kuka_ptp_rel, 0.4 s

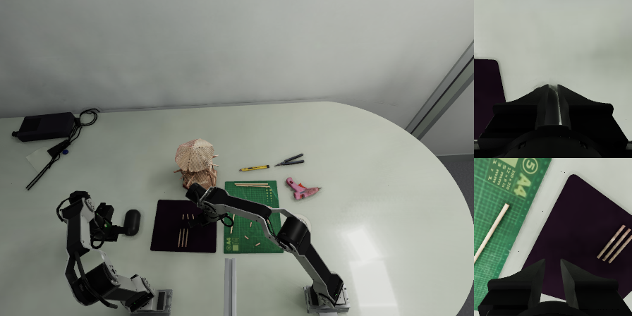R joints 55 126 95 -46 -1 29, 264 96 55, 10 19 -98, -46 88 12, 20. L joints 36 85 54 -59 -1 36, 192 428 95, -1 0 -100, 2 100 0, 12. Camera -106 -19 1015, 56 0 -83, -2 -100 -2

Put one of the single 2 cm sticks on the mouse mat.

R: PTP_REL {A1 -1.85, A2 -7.46, A3 -11.11, A4 -1.86, A5 -0.01, A6 -9.91}
L: GRIP(12.0)
